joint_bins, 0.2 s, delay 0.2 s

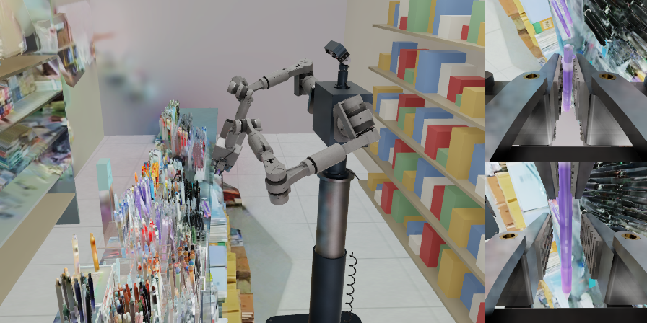R joints -7 104 48 -63 38 109 -7, 460 43 236, 35 -8 -93, 91 -21 36, 23. L joints 24 63 -41 -103 -74 62 -150, 468 83 232, 17 -64 -75, 91 -19 37, 8. Camera 556 1836 912, -10 -93 -34, -99 10 0

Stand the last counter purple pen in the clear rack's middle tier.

128 128 129 128 128 128 128 87 128 128 128 128 128 128 128 4
